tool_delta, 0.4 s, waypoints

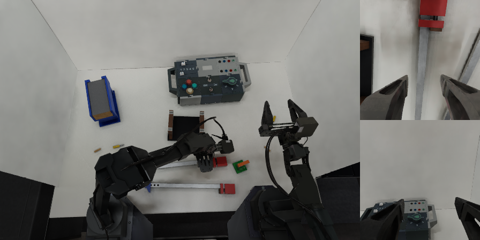R 303 636 323, -9 0 100, 100 4 9, 67. L 78 923 224, -1 100 0, 13 0 -99, 41. Camera 1017, -1 92 39, 100 1 0

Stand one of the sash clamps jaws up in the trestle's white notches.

R500500500 L500500556500500501499
